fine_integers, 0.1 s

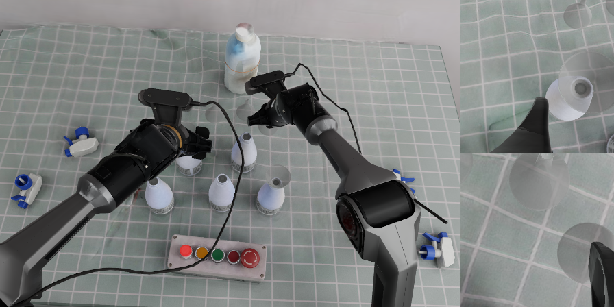R 497 -103 55, 41 13 -90, 31 -95 0, 9. L 360 85 201, 58 -8 -81, -14 -99 0, 67. Camera -2 3 861, 44 -2 -90, 2 -100 3
49713,-10324,5493,-29653,-4652,-6666,901,35999,8524,20130,29422,-2028,9429,6711

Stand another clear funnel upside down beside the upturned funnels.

49708,-10808,5262,-29807,-4391,-6555,156,35942,8638,19804,29518,-1989,9355,6800
